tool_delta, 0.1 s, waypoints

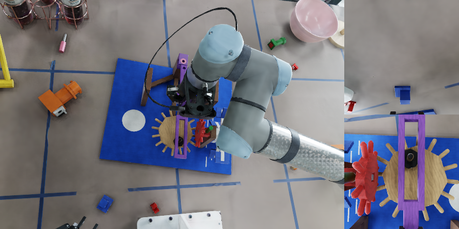R 184 715 299, 0 100 -1, -100 0 5, 20. L -60 770 -38, 34 70 63, -88 0 47, 32. Camera 850, 19 92 34, 98 -20 0

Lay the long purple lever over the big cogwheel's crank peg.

R500500519500500500480 L500499501500500501500
